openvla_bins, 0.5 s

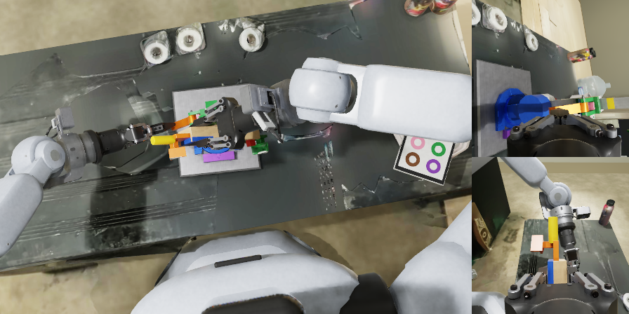R -83 -37 1124, -73 21 65, -16 -98 13, 27. L -139 -70 1322, 83 -26 48, 47 -12 -87, 0. Camera 1500, 0 -16 -99

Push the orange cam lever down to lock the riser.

129 127 128 127 129 128 0 145 127 141 128 128 128 0
